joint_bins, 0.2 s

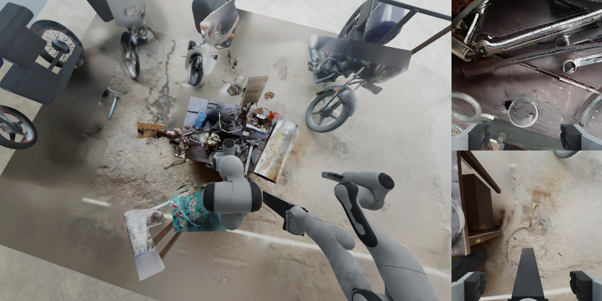R joints -1 -38 0 -159 0 120 44, 326 -303 303, -2 0 -100, 0 -100 0, 78. L joints -2 1 18 -164 0 158 36, 311 393 85, -13 -3 -99, 44 -90 -3, 63. Camera 165 371 1144, 16 5 -99, 29 -96 0

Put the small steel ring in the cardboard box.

128 128 128 128 128 128 128 255 128 131 128 127 124 132 131 214
